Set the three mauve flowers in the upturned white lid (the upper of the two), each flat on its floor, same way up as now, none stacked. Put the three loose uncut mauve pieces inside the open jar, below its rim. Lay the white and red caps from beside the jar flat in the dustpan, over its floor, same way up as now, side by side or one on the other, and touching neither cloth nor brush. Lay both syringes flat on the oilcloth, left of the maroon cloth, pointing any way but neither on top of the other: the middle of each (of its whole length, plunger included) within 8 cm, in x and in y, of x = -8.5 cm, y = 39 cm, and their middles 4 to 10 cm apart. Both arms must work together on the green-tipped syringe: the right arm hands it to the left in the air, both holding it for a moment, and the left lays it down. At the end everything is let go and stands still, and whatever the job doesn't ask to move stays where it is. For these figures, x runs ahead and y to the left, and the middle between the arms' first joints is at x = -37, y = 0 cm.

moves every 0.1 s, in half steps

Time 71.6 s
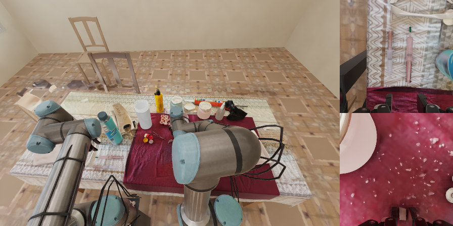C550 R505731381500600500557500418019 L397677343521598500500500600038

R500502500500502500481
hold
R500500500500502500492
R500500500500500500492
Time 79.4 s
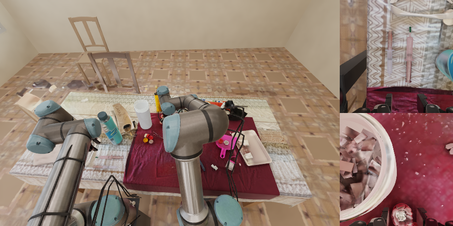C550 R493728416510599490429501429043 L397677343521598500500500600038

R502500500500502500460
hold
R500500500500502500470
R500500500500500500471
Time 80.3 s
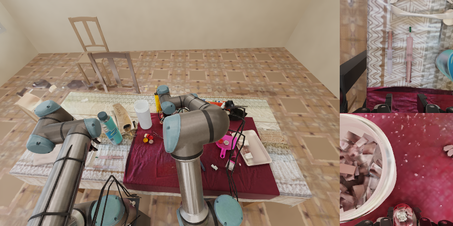C550 R493725416510599490429500430029 L397677343521598500500500600038

R500386528
R503374543
R517372563
R529374577
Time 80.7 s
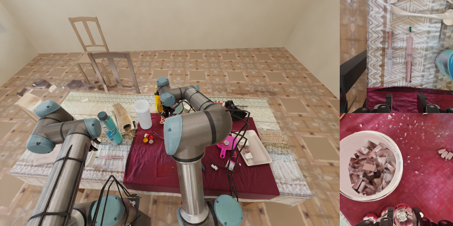C550 R494711420510599490429500430029 L397677343521598500500500600038

R546386592
R561398601
R581416608
R592430611
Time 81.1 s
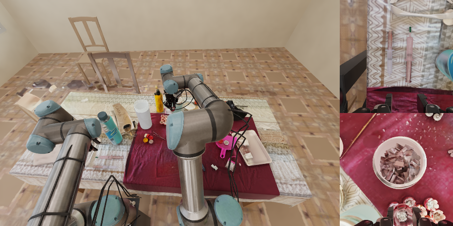C550 R500699432510599490429500430029 L397677343521598500500500600038

R610446614
R622460616
R632478615
R638494614
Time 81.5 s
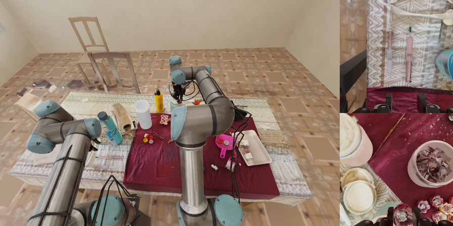C550 R514694446510599490429500430029 L397677343521598500500500600038

R630512601
R620526589
R589536564
R562542544
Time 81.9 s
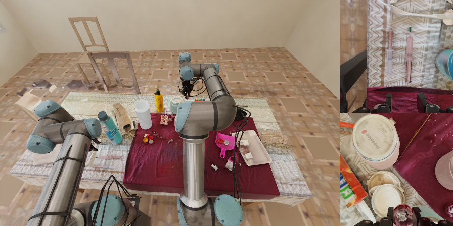C550 R529696457510599490429500430029 L397677343521598500500500600038

R536534526
R520524515
R511512508
R505506505
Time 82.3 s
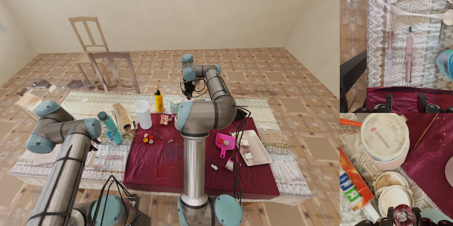C550 R532700459510599490429500430029 L397677343521598500500500600038

R502502502
hold
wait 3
R503518494
R507536491
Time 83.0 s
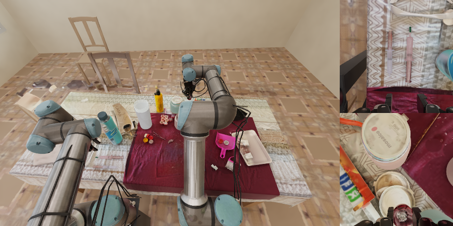C550 R532701459510599490429501430029 L397677343521598500500500600038

R515574484
R521604479
R519612481
R515612484
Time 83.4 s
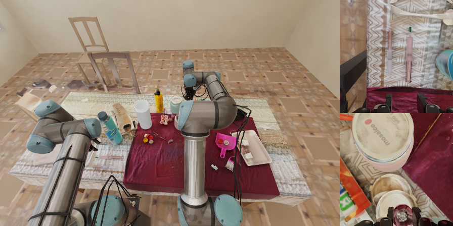C550 R534711457510599490429501430029 L397677343521598500500500600038

R510596487
R505580491
R503560494
R503544496
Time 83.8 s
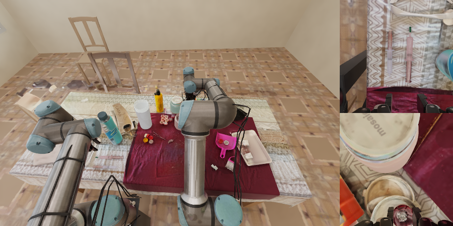C550 R535721456510599490429501430029 L397677343521598500500500600038

R502530498
R502518500
R500510500
R500506500
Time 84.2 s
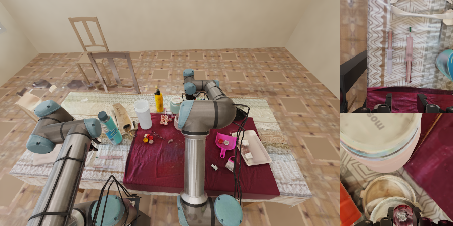C550 R535724456510599490429501430029 L397677343521598500500500600038

R500502500500500500514
R500502498500500500508
R500500498500500500508
R500500498500500500508
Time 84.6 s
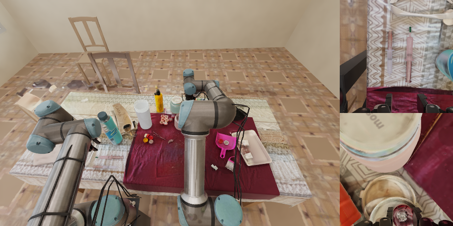C550 R535725456510599490429501430035 L397677343521598500500500600038

R500500500500500500506
hold
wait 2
R500480500
R500462500
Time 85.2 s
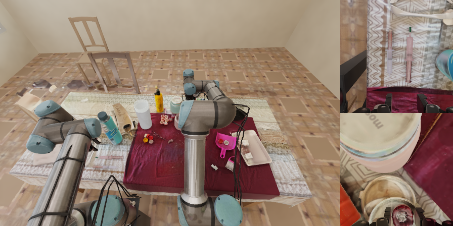C550 R535724456510599490429500430037 L397677343521598500500500600038

R497434495502512500506
R494410489504522501506
R480396475506540501506
R468390461508556503506
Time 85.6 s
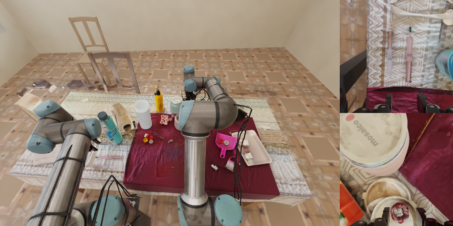C550 R534715455509599491423501436042 L397677343521598500500500600038

R445392449510572504500
R425400438512584504500
R405414435514594504500
R388426436514600504500
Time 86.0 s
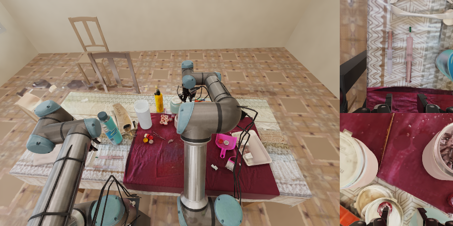C550 R528704449506600493409502460043 L397677343521598500500500600038

R373446442514602504500
R362460450514600504500
R364484461512588504500
R369502472512576504500
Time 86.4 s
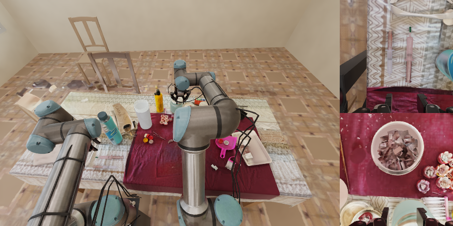C550 R511698442502600497400502505043 L397677343521598500500500600038

R398520480508556503500
R425532488506540503500
R455528493504524503500
R474524496502514502500
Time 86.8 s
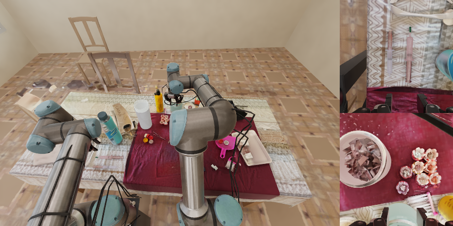C550 R501700440501600500403501523043 L397677343521598500500500600038

R486516498500506500500
R492510499
R496506497
R498504500
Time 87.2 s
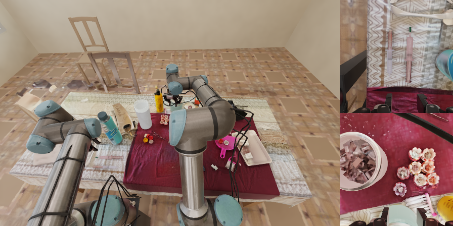C550 R500701440500600500403500526043 L397677343521598500500500600038

hold
hold
hold
hold
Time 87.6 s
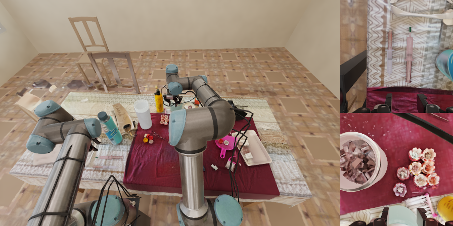C550 R499702440501600500403501526043 L397677343521598500500500600038

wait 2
R501514496
R499530494
R498564488
R497594483
R495610481
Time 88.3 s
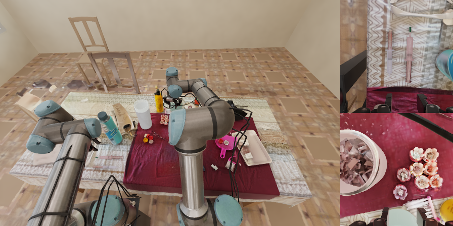C550 R499708439501600500403501526043 L397677343521598500500500600038

R495618481
R496608485
R498596488
R499576492
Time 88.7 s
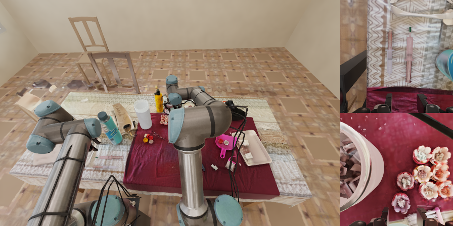C550 R499721438501600500403501526043 L397677343521598500500500600038

R499560494
R501544496
R500534498
R500524498
